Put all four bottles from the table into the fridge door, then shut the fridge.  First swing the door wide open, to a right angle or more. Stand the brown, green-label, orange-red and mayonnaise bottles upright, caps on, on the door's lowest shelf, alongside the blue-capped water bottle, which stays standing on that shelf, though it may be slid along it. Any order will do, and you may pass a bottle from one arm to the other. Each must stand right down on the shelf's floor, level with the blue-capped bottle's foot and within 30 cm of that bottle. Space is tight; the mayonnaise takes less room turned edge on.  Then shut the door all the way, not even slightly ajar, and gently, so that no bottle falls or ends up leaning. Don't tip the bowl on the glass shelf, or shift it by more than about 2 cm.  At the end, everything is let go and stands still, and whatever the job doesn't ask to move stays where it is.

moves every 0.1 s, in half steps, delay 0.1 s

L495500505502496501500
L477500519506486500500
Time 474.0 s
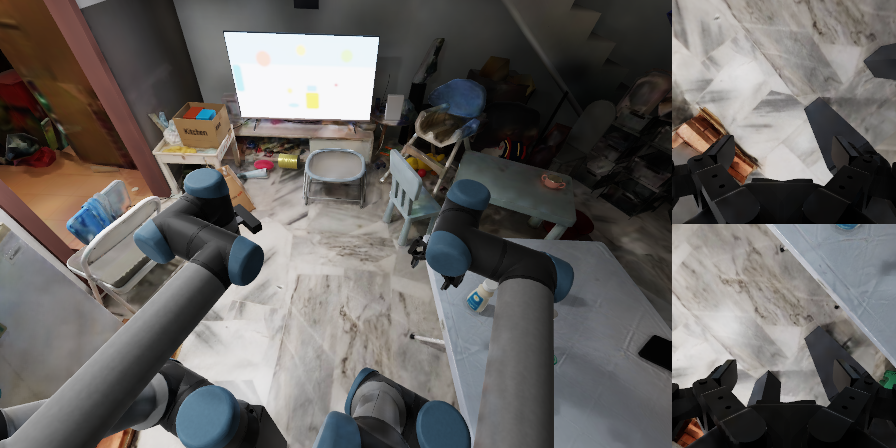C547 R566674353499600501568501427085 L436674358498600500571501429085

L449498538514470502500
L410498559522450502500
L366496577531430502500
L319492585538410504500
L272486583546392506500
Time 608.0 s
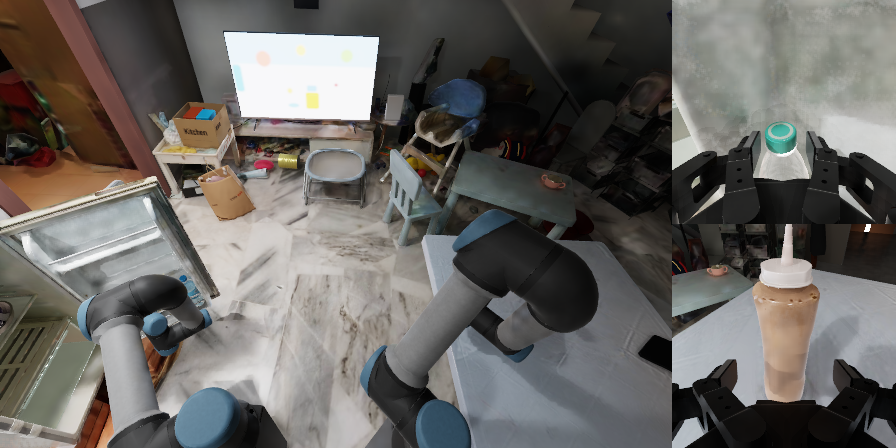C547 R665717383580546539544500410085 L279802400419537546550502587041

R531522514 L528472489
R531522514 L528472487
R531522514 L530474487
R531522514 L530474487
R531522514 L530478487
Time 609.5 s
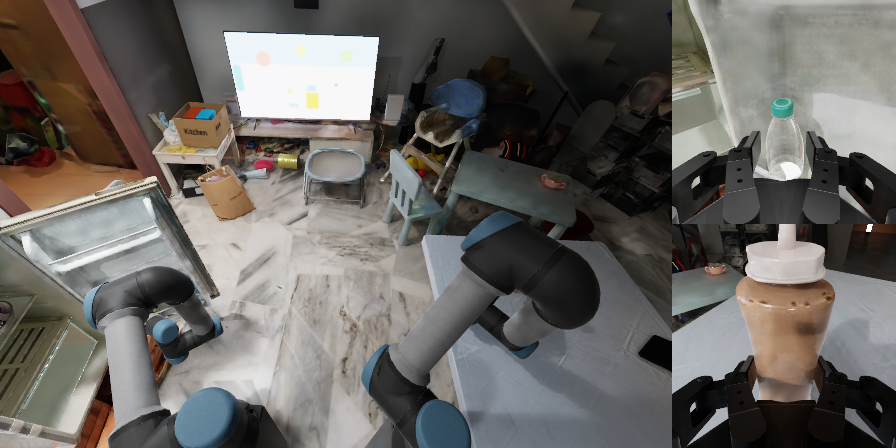C547 R674722387579547539544500410050 L294799391419537545550502587041

R498488499 L533488486
R497478497 L532486488
R493472496 L532488488
R487466493 L532488488
R484464492 L530488487
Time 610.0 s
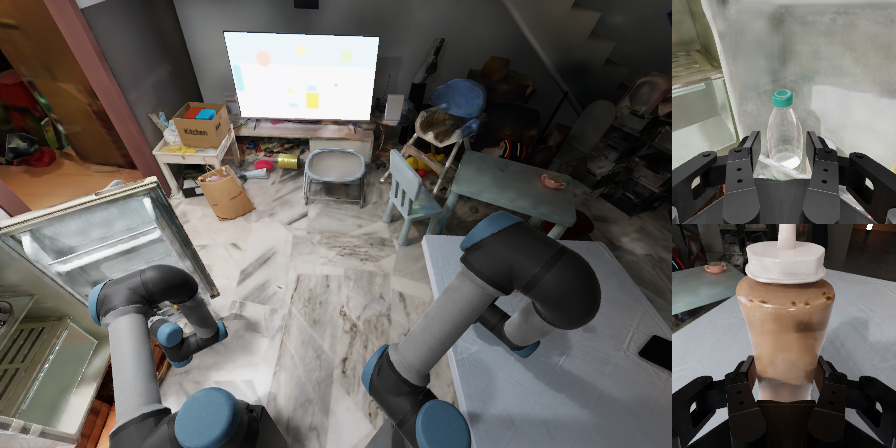C547 R674721387579548539544500410050 L299799388419537545550502587041

R480464491 L531488485
R478464490 L531488485
R476464490 L533490486
R474464489 L533490486
R474464489 L533492486
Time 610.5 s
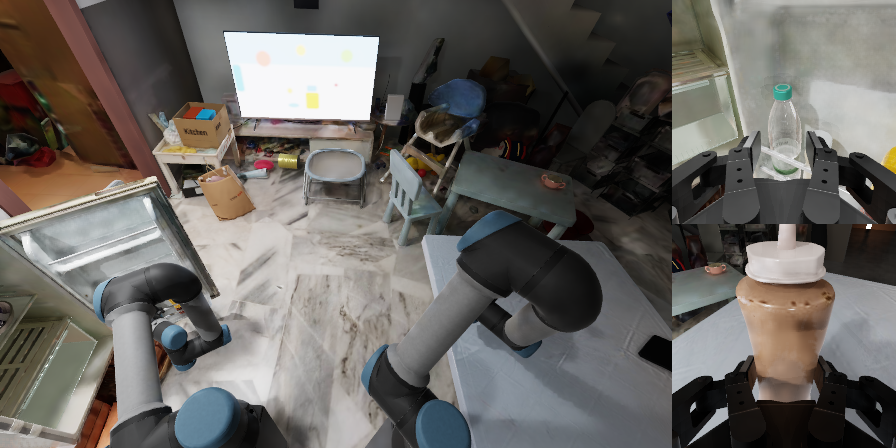C547 R672717386579548539544500410050 L304798386419537546550502587041

R471464491 L533492484
R471464491 L533494484
R471464491 L533494484
R471464491 L533494484502500501527
R471464491 L533492484502500501527
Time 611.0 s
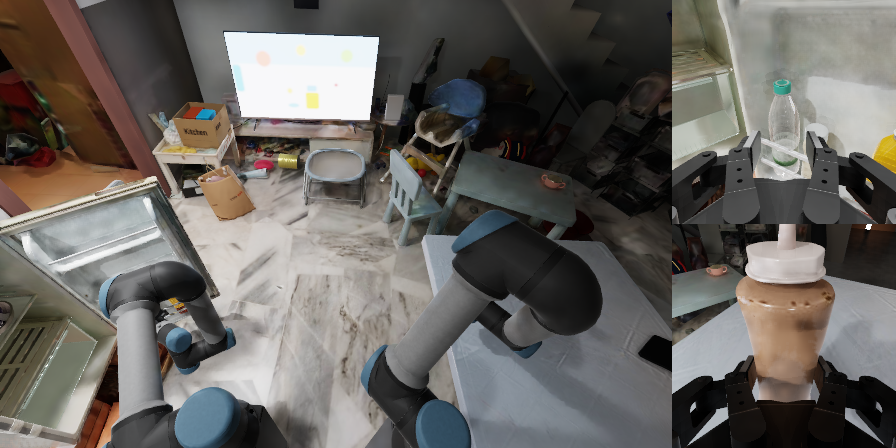C547 R668713384579548539544500410050 L309798383419537546550502587041

R471464491 L533486484502500501527
R471464491 L531482483502500501527
R472464489 L529476485502500501516
R472464489 L526472488
R472464489 L523466491
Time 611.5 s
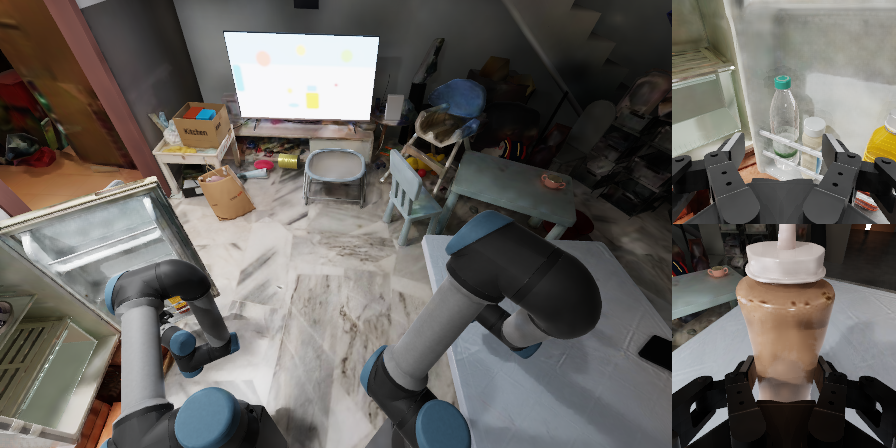C547 R665709382579548539544500410050 L313797380419537546550502587068

R471464491 L520462493
R471464491 L520460493
R471466491 L520460495
R475470492 L515466498
R479476493 L508474500
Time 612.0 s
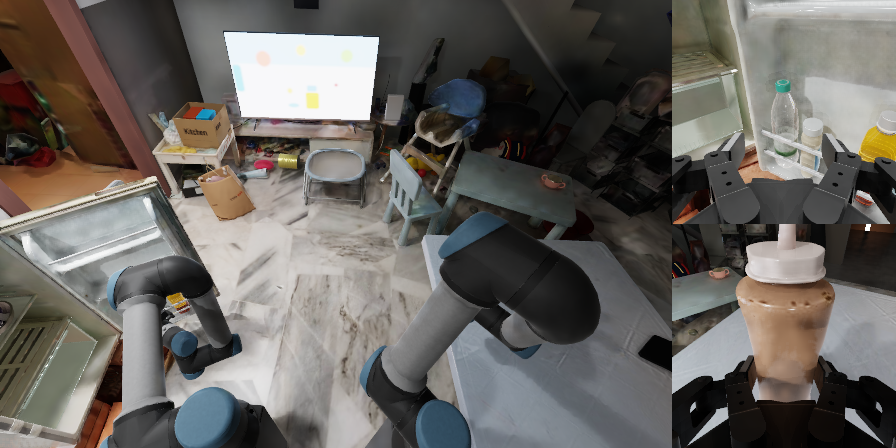C547 R662704381579548539544500410050 L317793378419537546550502587068

R483480495 L504480501
R486484496 L501486504
R488486497 L501488504
R488486497 L498490506
R488486499 L499490504
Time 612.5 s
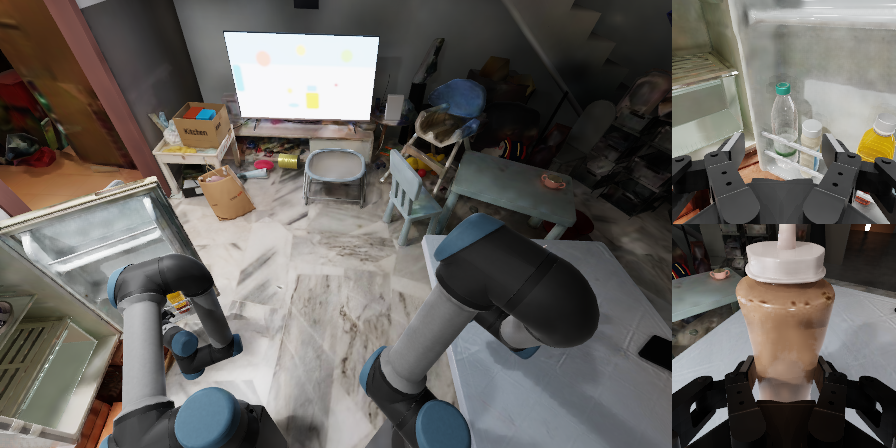C547 R660702380579548539544500410050 L318791378419537546550502587068

R488486499 L499494504
R488486499 L499496502
R490488499
R492490500
R494492500
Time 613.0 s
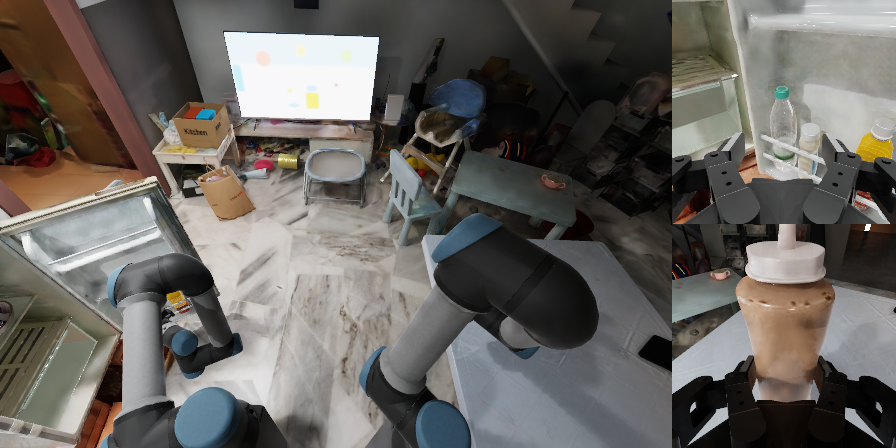C547 R659701379579548539544500410050 L318790378419536546550501587068

R494494500
R494494500
R496496501
R498496499
hold
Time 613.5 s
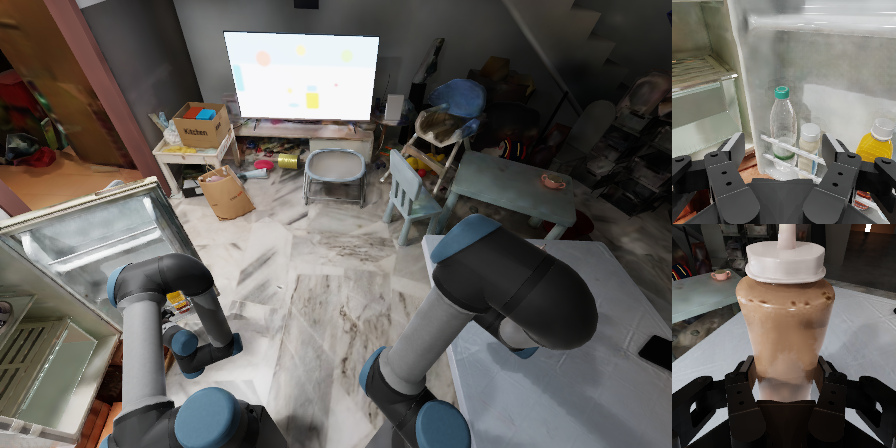C547 R658700379579548539544500410050 L318790378419536546550501587068

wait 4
R493504513500496500490
R466512545498486499490
R420522593498468501490
R358536651498446501490
R286550703497424503490
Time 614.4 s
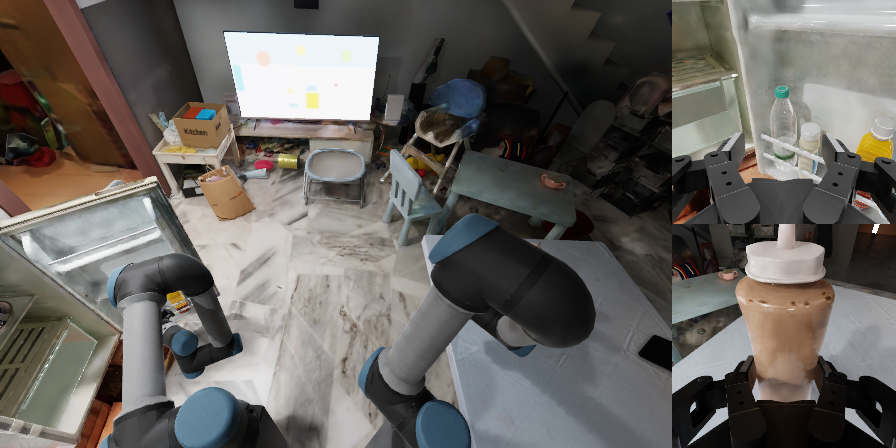C547 R654701384577547543549500413050 L318790378419536546550501587068

R313544671498436501490
R252554692498420501490
R307542640498440501490
R231554660496422501490
R286542618498440501490
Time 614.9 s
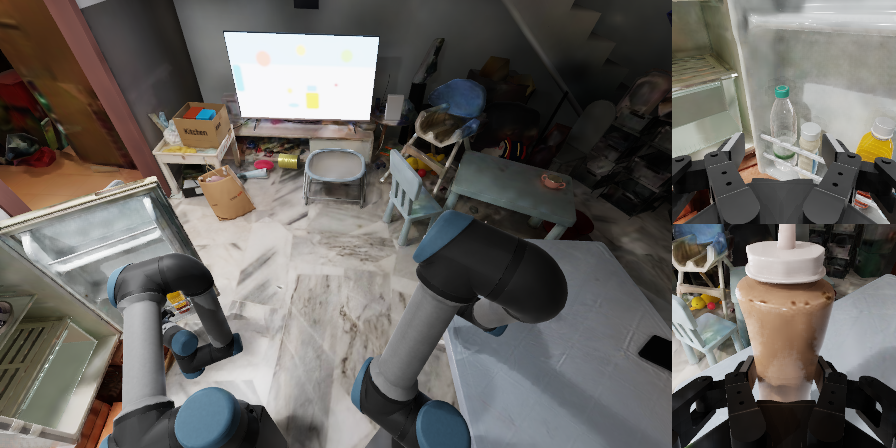C547 R624707410556549567577500436050 L318790378419536546550501587068

R195556634498418501490
R258544598498436501490
R162560600498414501490
R234546571498432499490
R297536549498450499490
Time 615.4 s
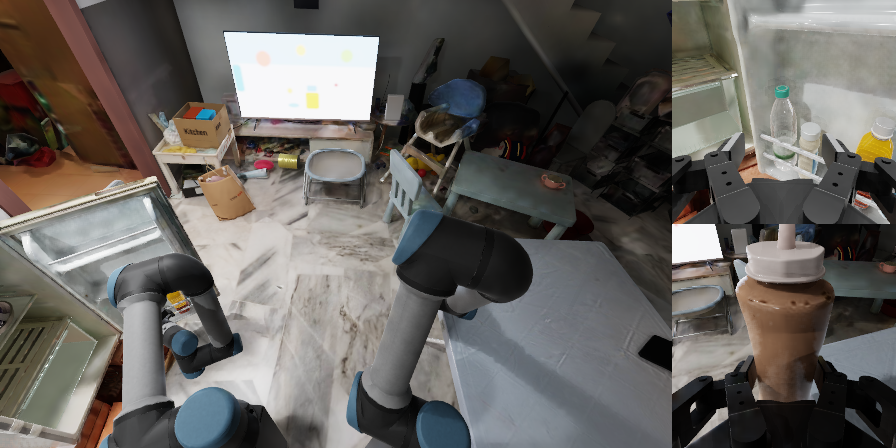C547 R584714428528550582595500468050 L318790378419536546550501587068

R216548536500432500490
R277538523500446500490
R162556505500420500490
R228546498500434500490
R291536493500450500490
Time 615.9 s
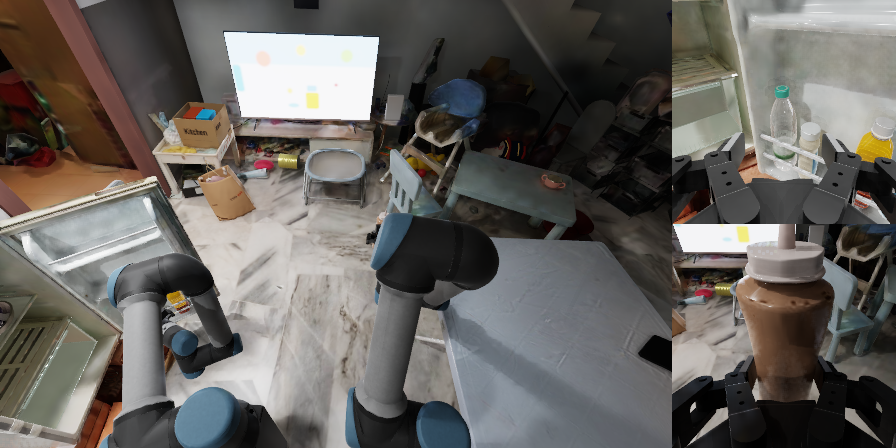C547 R545721434500550587600499501050 L318790378419536546550501587068

R220548463500434500490
R282538466500448500490
R187554425501424502490
R251544433501440502490
R190554389501424502490
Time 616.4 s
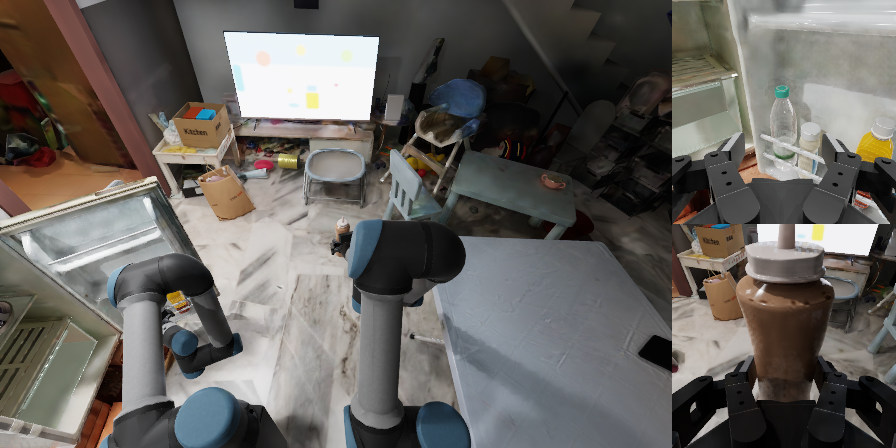C547 R507727429472550582595500532050 L318790378419536546550501587068

R264542408501440502490
R225550367501430502490
R294538393502446501490
R269544362502438501490
R330534392502454501490
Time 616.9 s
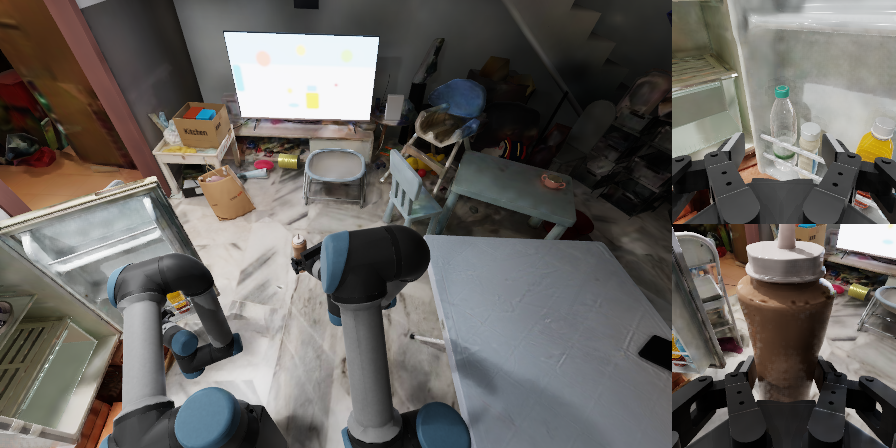C547 R468733414446548569578500562050 L318790378419536546550501587068

R320536373501450502490
R333534370501452502490
R360530385501458502490
R400524414501470502490
R439516447500480500490
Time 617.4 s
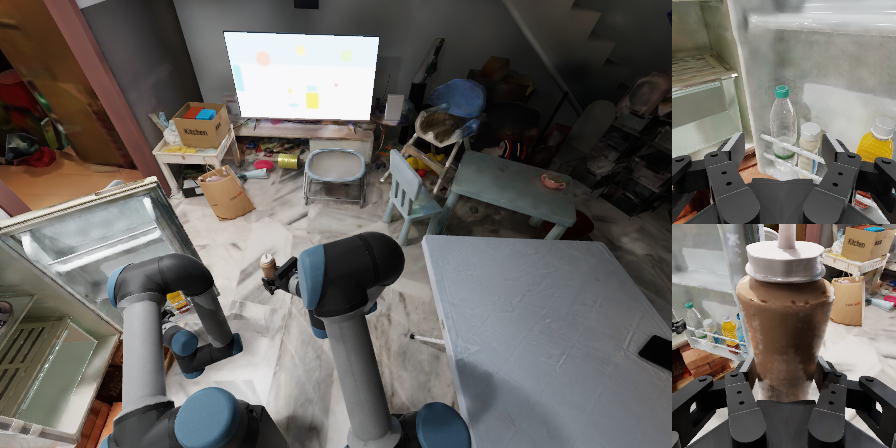C547 R443738396430547554561500579050 L318790378419536546550501587068

R466510471500490500490
R483508485
R491506494
R495506497
R496506499
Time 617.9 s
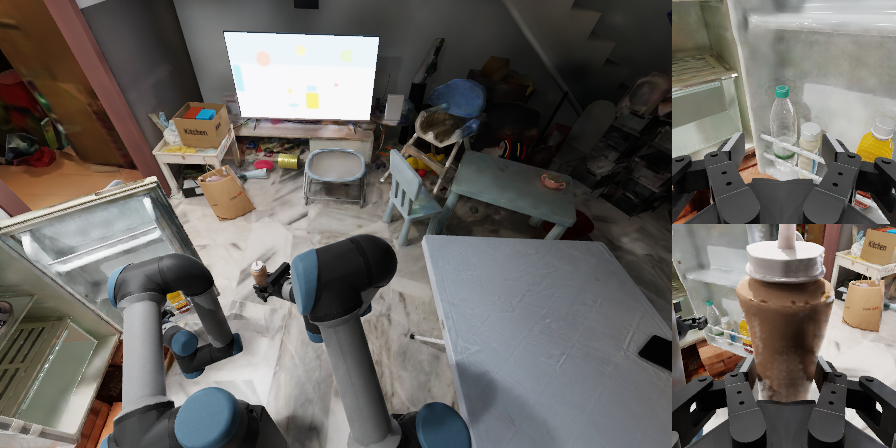C547 R437739391427547549556500583050 L318790378419536546550501587068

R498504499
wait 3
L503498505
L510490519499508498500
L523476539497518497500
L541460564493530494500
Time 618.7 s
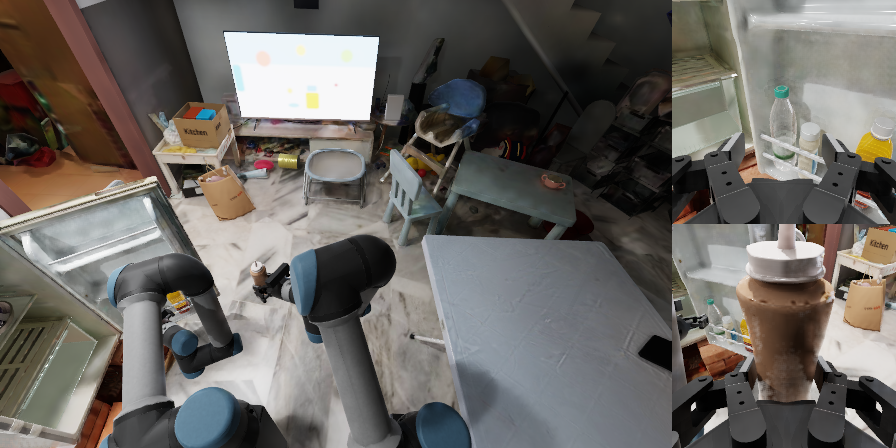C547 R437739391427547549555500583050 L318790379419536547550501586068

L564442589489542493500
L588424607487556493500
L613408620486568492500
L640390623486578492500
L667376620486586492500
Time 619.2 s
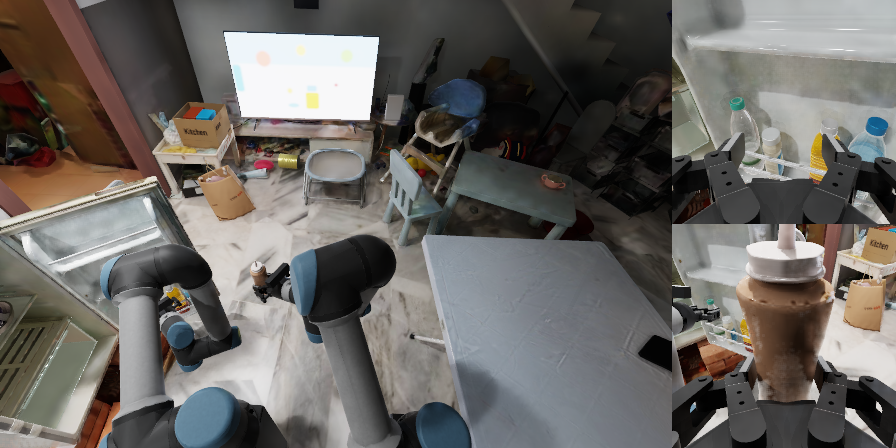C547 R437739391427547549555500583050 L327781392433541562569503572068

L693362608488594491500
L657390578491574494500
L674382562493578494500
L692372541495584495500
L719356524498592493500
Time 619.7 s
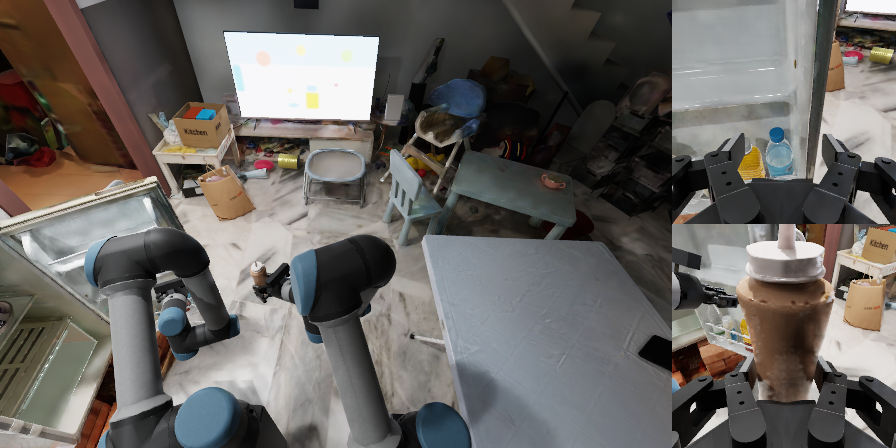C547 R437739391427547549556500583050 L352763407466548581593503537068

L679382511499576496500
L695374491502580494500
L704366468505582495500
L721354446508588494500
L678382449507570496500
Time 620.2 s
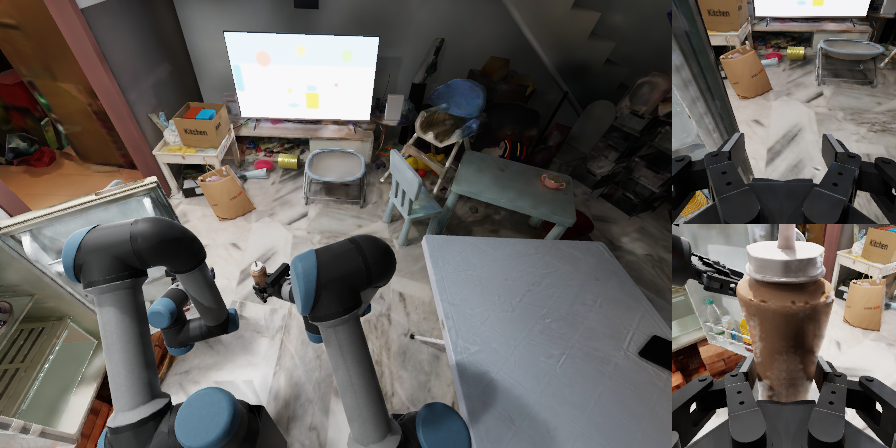C547 R437739391427547549556500583050 L381744408504548588600501495068

L679380431510572494500
L677380416512572493500
L679376400514574493500
L676376388515572491500
L660384384515566491500
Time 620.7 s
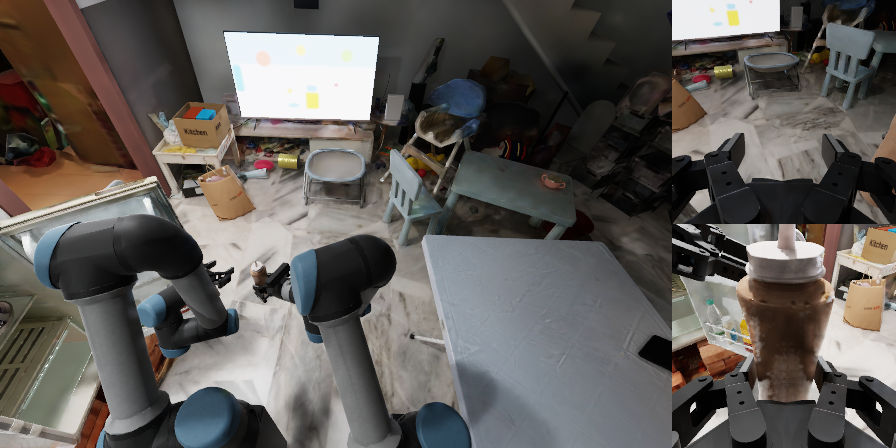C547 R437739391427547549556500583050 L408725398539543582591499458068

L636398391515558491500
L609418404512548493500
L579440427510534494500
L552462451505522495500
L530478471503514497500
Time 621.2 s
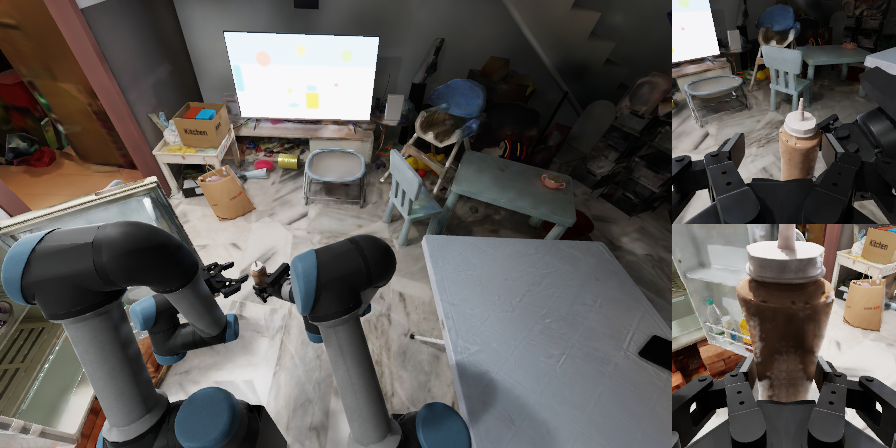C547 R437739391427547549556500583050 L427710383562535570575500434068

L517490484501508498500
L508496492
L505498495
L503500497
hold
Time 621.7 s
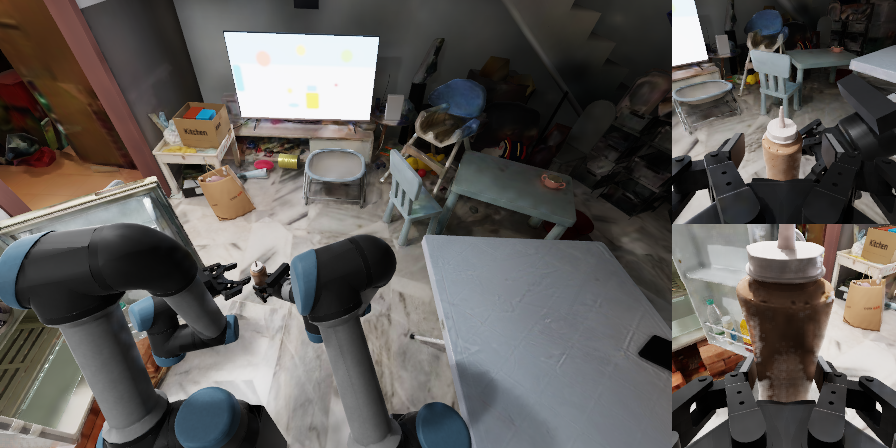C547 R437739391427547549556500583050 L430708381565534568572500431068

hold
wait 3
L504504507502498501495
L509508513502498501495
L513512520500500500495
L516514525
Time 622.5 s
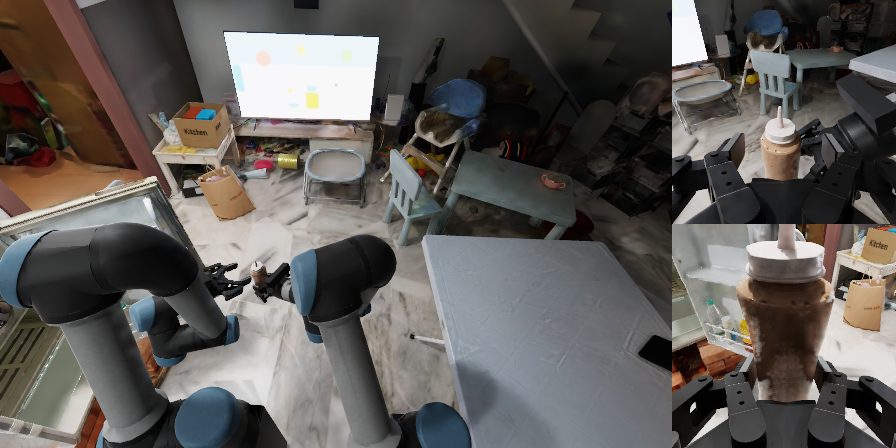C547 R437739391427547549556500583050 L431709381565534568572500431066

L518516527
L520516528
L522516528
L522516528
L524514529
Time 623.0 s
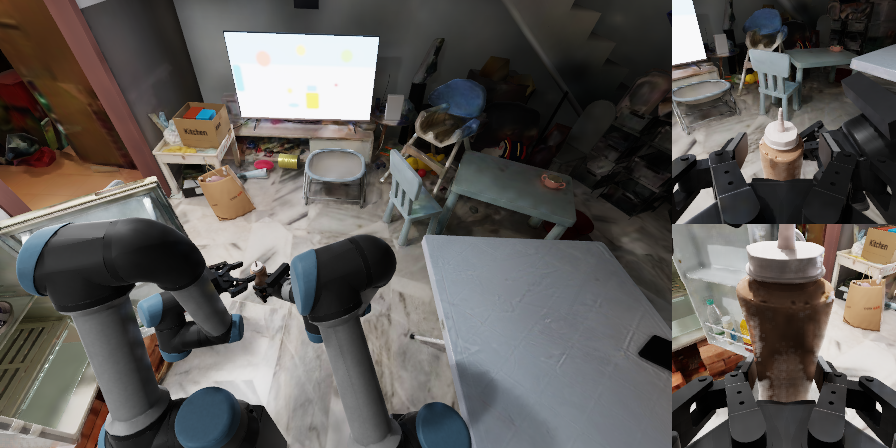C547 R437739391427547549556500583050 L434711384565534567572499430063

L524514529
L524514529
L524514529
L517510521
L517510521
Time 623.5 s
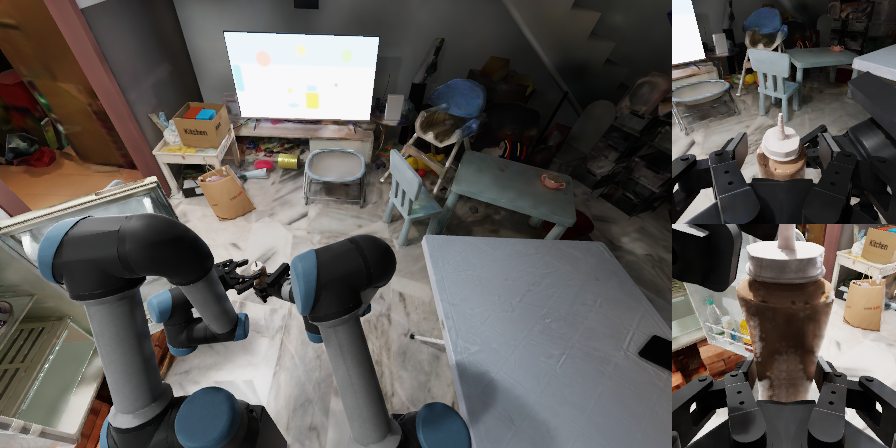C547 R437739391427547549556500583050 L437713388566534567572499430063

L515510521
L514508518
L511508515502498501460
L508506510502498501460
L504504507500498500460
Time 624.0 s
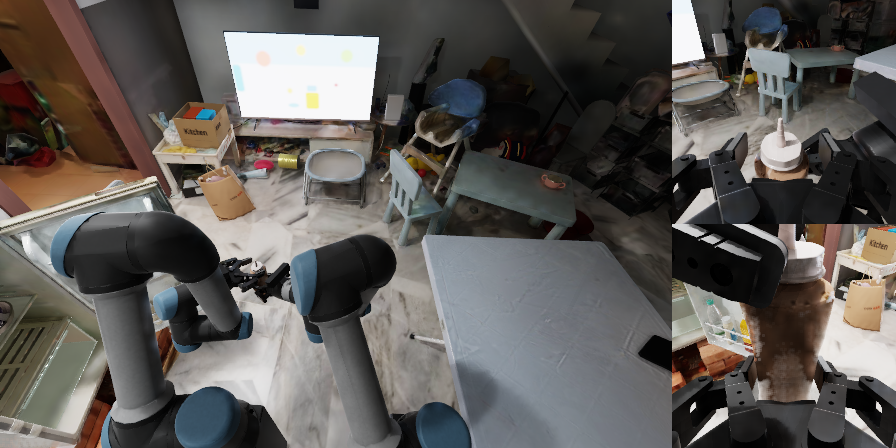C547 R437739391427547549556500583050 L439714390565534568572500431063

L503502505
L501502504500500500460
L501502502500500500462
R501500498500500500535 L499502502500500500462
R501500498500500500535 L499502502500500500462
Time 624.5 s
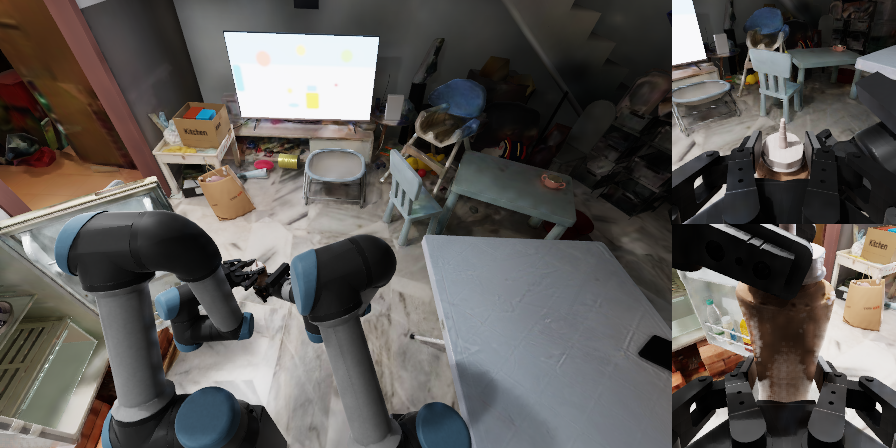C547 R437739391427547549556500583050 L440714391565534568572500431038

R501500498500500500535
R501500498500500500535
R505492495500500500532 L495494505
R510486492500500500517 L489486510
R515480489 L484478512
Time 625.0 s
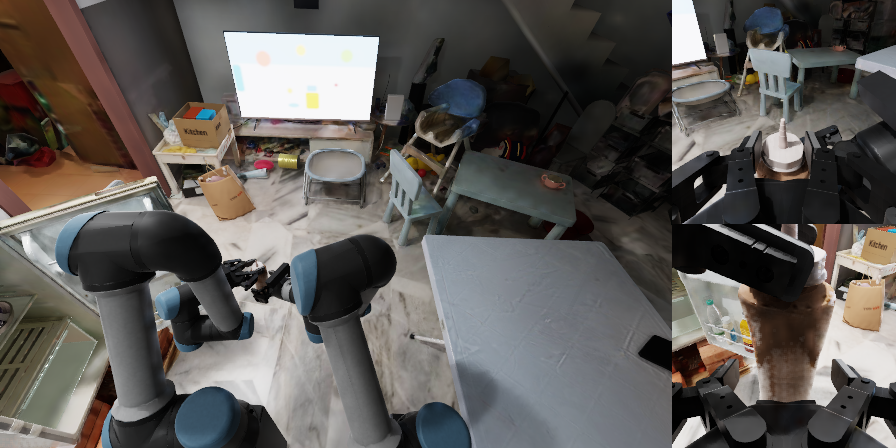C547 R437739391427547549556500583083 L440714391565534568572500431038

R520476489 L480472513
R522474487 L478468515
R522474487 L476468514
R519480490 L481474510
R514488495 L486480507
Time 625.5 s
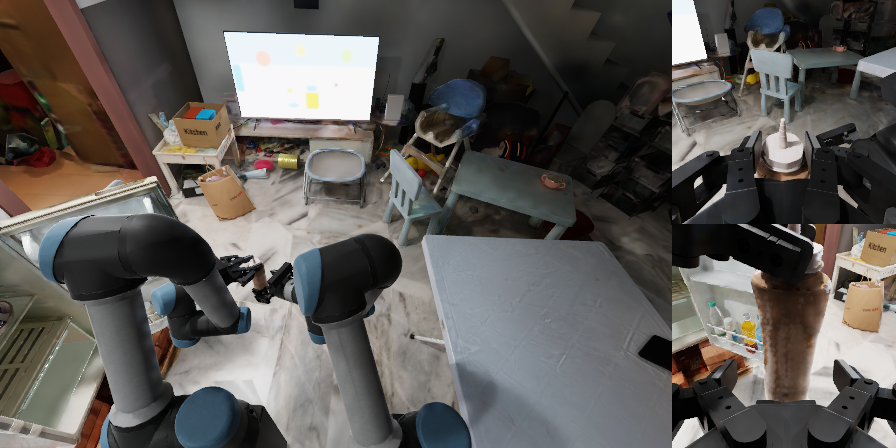C547 R439735389426547549556500583085 L437711393565534568572499431038

R509494498 L491486504
R506498500 L495490503
L498492501
L498494499
L498494499
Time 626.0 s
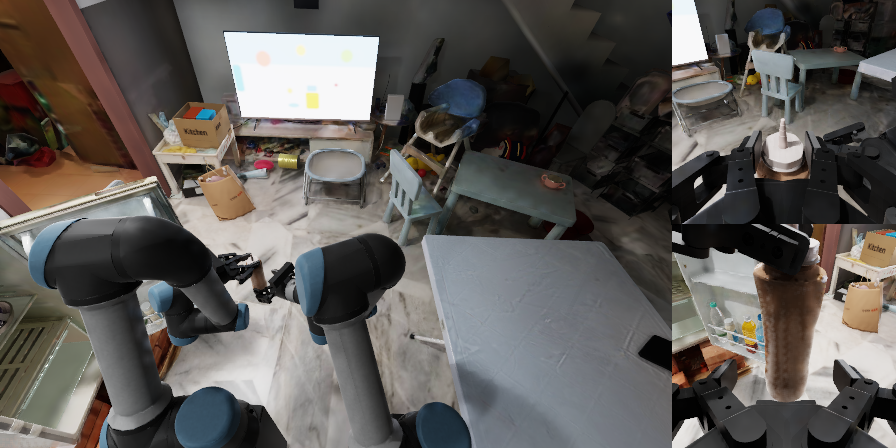C547 R440734388426547549556500583085 L436710394565534568572499431038

L498496499
hold
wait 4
L487508511500496500490
L446530540498482501490
L382562579495460503490
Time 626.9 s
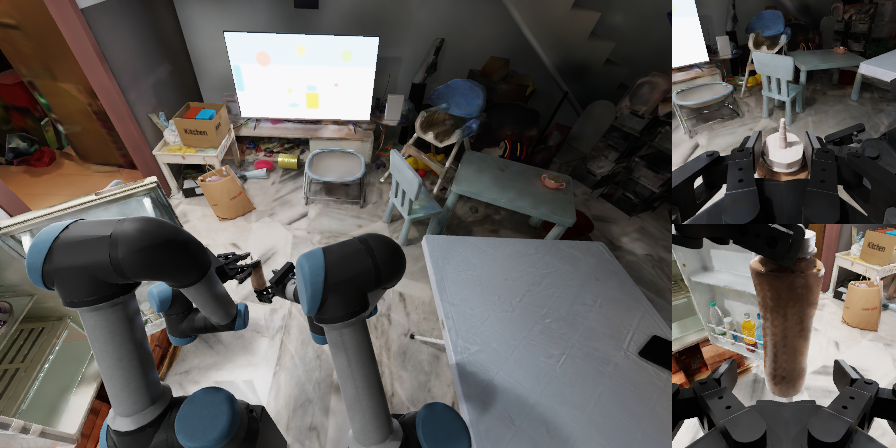C547 R441734388427547549556500583085 L435709394565534568573500431038

L303604614493434504490
L324592599493440504490
L258626607493422502490
L311598575495440503490
L242634570496420501490
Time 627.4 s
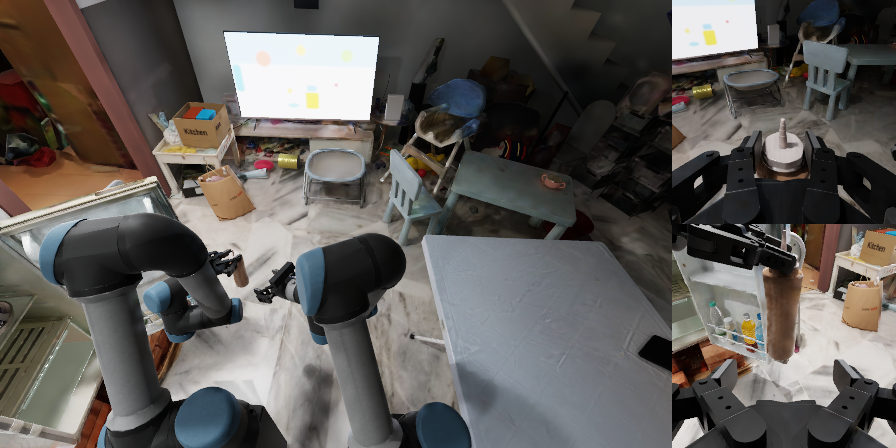C547 R441734388427547549556500583085 L411721408543537582589500454038

L298606547498438501490
L226644530498418499490
L285614515498436499490
L222652488501416498490
L286618482501436498490
